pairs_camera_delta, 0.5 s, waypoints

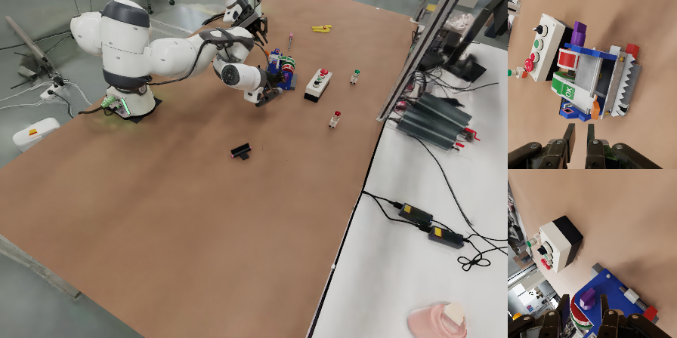R 113 -379 1232, 55 -16 82, -73 38 57, 38. L 47 -596 1300, 56 49 66, -82 40 41, 17. Camera 863, 6 -60 -80

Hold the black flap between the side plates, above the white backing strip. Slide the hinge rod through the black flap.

R: position x=-33 y=+63 z=-36 rotation rx=-7.0 ry=-11.5 rz=+2.3 grip=-1 | L: position x=+25 y=-35 z=+22 rotation rx=-9.5 ry=-7.7 rz=-5.4 grip=-1
